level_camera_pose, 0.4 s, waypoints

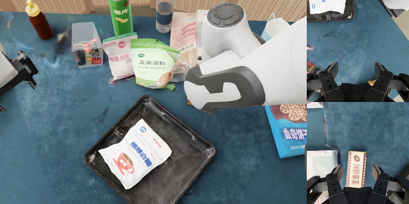R 187 750 388, 15 99 4, -5 4 -100, 58. L -305 571 275, -1 100 -1, -71 -1 -70, 70. Camera 853, 0 91 41, 100 0 0
R547687347515599504495504400058 L424643319499600499429499430070

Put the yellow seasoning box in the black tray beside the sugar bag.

R541691350511599499491500400066
